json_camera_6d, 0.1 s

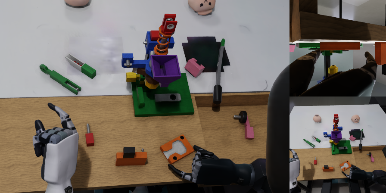R 112 161 907, -60 -47 65, -80 44 -41, 81, tips -3 79 172, -6 176 182, -16 93 120, -33 96 122, -55 97 120. L -203 40 684, -65 -70 30, 62 -72 -32, 38, tips -1 107 159, -1 168 168, 8 104 106, 27 105 107, 46 109 110. Camera 849, 13 -54 -83
{"right": {"position": [0.112, 0.161, 0.907], "rotation": [0.095, 0.762, 0.640, -0.795, 0.445, -0.412], "gripper": 0.081, "thumb": [-0.003, 0.079, 0.172], "index": [-0.006, 0.176, 0.182], "middle": [-0.016, 0.093, 0.120], "ring": [-0.033, 0.096, 0.122], "little": [-0.055, 0.097, 0.120]}, "left": {"position": [-0.203, 0.040, 0.684], "rotation": [-0.436, 0.027, -0.900, 0.618, -0.718, -0.320], "gripper": 0.038, "thumb": [-0.001, 0.107, 0.159], "index": [-0.001, 0.168, 0.168], "middle": [0.008, 0.104, 0.106], "ring": [0.027, 0.105, 0.107], "little": [0.046, 0.109, 0.110]}}

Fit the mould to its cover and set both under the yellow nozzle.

{"right": {"position": [0.135, 0.165, 0.884], "rotation": [0.084, 0.769, 0.634, -0.805, 0.428, -0.412], "gripper": 0.087, "thumb": [-0.003, 0.079, 0.172], "index": [-0.006, 0.176, 0.182], "middle": [-0.016, 0.093, 0.120], "ring": [-0.033, 0.096, 0.122], "little": [-0.055, 0.097, 0.120]}, "left": {"position": [-0.203, 0.040, 0.684], "rotation": [-0.436, 0.027, -0.899, 0.617, -0.718, -0.321], "gripper": 0.042, "thumb": [-0.001, 0.107, 0.159], "index": [-0.001, 0.168, 0.168], "middle": [0.008, 0.104, 0.106], "ring": [0.027, 0.105, 0.107], "little": [0.046, 0.109, 0.110]}}
